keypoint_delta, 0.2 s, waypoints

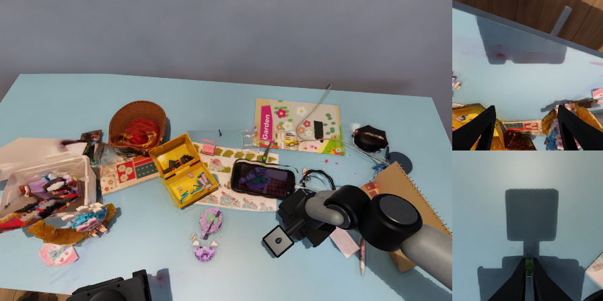R 154 580 121, -16 98 -12, -60 0 80, 6. L -166 497 6, -9 94 33, -96 0 -27, 57. Camera 597, 1 87 49, 100 -1 0

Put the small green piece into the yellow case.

R500483500497499504503500497 L500500500496500499504500502
